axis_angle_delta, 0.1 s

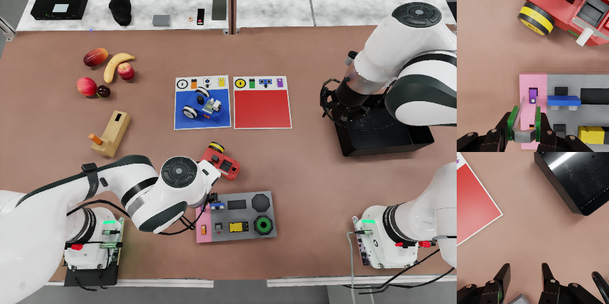R 304 -295 294, 1 0 -100, -54 -84 0, 42. L 67 133 135, -2 3 -100, 5 -100 -3, 37. Camera -56 18 936, 36 1 -93, 0 -100 -2

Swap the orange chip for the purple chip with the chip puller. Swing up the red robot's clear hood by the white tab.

right position: 0.0 0.0 0.0; gripper: 4.2
left position: -0.1 -0.2 0.1; rotation: 0.03 -0.01 1.00 0.7; gripper: 3.6
